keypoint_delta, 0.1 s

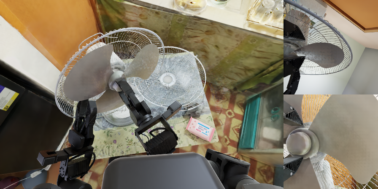R -77 524 227, -55 15 82, -1 98 -18, 66. L -183 507 163, 23 -46 86, 77 -45 -45, 36. Camera 898, 0 94 35, 100 0 0

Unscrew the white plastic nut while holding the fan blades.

R500500500500504500500495501 L501497505498501500505496497
